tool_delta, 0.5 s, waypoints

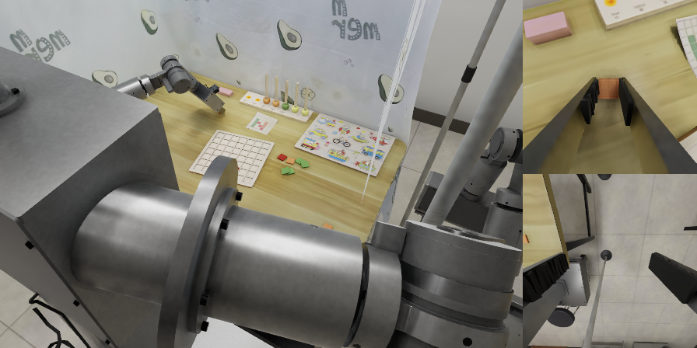R 405 730 491, 0 100 4, 87 2 -50, 96. L -165 863 1167, 41 83 37, 66 1 -75, 23. Camera 890, -1 72 69, 100 1 0

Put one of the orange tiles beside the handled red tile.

L506500493500500500492
